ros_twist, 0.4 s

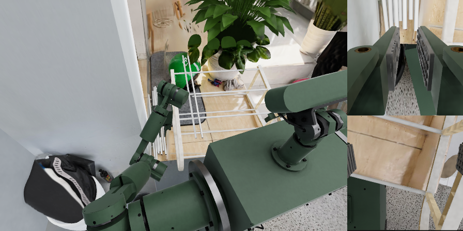R 325 -429 236, 31 1 -95, 2 -100 0, 85. L 448 171 201, 3 4 -100, -22 -97 -5, 16. Camera -94 297 1046, 59 -21 -78, -33 -94 0

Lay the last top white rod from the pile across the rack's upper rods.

right_twist: {linear: {x: 0.000, y: 0.000, z: 0.000}, angular: {x: 0.00, y: 0.00, z: 0.00}}
right_gripper: {position: 0.085}
left_twist: {linear: {x: 0.017, y: 0.046, z: -0.229}, angular: {x: 0.02, y: 0.03, z: -0.01}}
left_gripper: {position: 0.018}
